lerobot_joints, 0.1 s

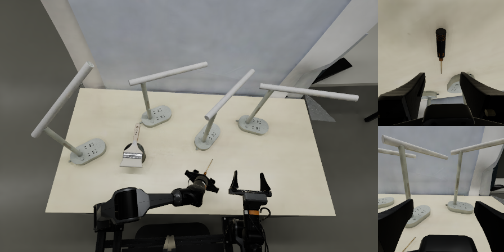R joints -3 7 -1 -1 0 2, 196 -283 252, 100 2 -1, 2 -100 1, 99. L joints -77 114 -77 36 42 107, 206 -121 87, 47 -23 -85, 42 91 -1, 59. Camera 0 9 1066, 43 -4 -90, 8 -99 8
{"right_j1.pos": -2.8, "right_j2.pos": 6.6, "right_j3.pos": -0.9, "right_j4.pos": -0.9, "right_j5.pos": -0.3, "right_j6.pos": 2.1, "right_grip.pos": 100, "left_j1.pos": -77.4, "left_j2.pos": 113.7, "left_j3.pos": -76.7, "left_j4.pos": 36.1, "left_j5.pos": 42.2, "left_j6.pos": 107.1, "left_grip.pos": 60}

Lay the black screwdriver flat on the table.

{"right_j1.pos": -2.8, "right_j2.pos": 6.6, "right_j3.pos": -0.9, "right_j4.pos": -0.9, "right_j5.pos": -0.3, "right_j6.pos": 2.1, "right_grip.pos": 96, "left_j1.pos": -77.3, "left_j2.pos": 113.3, "left_j3.pos": -76.4, "left_j4.pos": 36.0, "left_j5.pos": 42.2, "left_j6.pos": 106.4, "left_grip.pos": 60}
